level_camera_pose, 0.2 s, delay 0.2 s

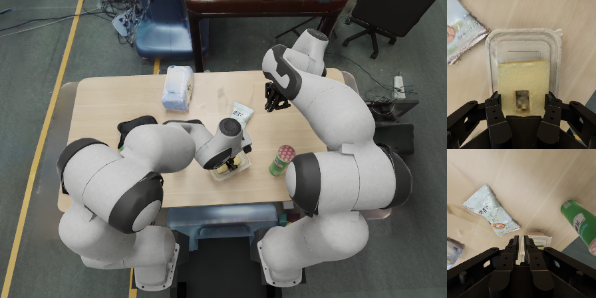R 189 888 528, -27 95 -18, 54 0 -84, 10. L 20 1045 357, -2 100 0, 45 1 -89, 55. Camera 1130, 1 93 37, 100 -1 0
R547722382473595482554500416010 L505761339498600500545501411055

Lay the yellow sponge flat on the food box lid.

L507762340500600500546500411015
